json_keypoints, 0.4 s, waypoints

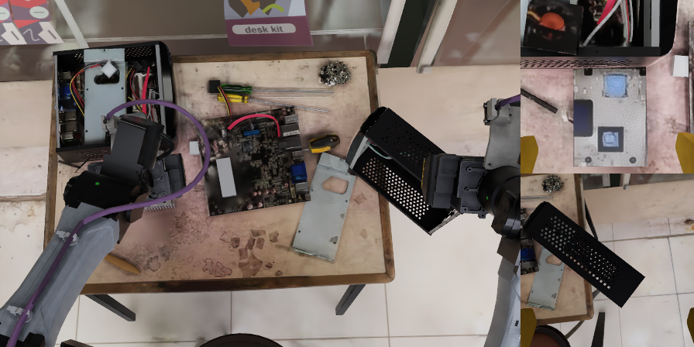R 280 -280 300, 48 -1 -88, 0 -100 1, 93. L 316 181 86, 41 8 -91, 19 -98 0, 85. Camera 54 -22 1052, 27 1 -96, 6 -100 0
{"right": {"points": [223.0, -279.3, 405.4, 280.3, -223.8, 299.4, 280.0, -336.8, 300.3]}, "left": {"points": [266.4, 171.7, 194.5, 326.1, 129.2, 85.8, 305.9, 232.7, 85.4]}}

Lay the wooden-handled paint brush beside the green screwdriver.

{"right": {"points": [223.0, -279.3, 405.5, 280.3, -223.8, 299.5, 279.9, -336.8, 300.4]}, "left": {"points": [271.0, 171.3, 168.7, 331.7, 129.0, 60.5, 311.6, 232.7, 60.2]}}
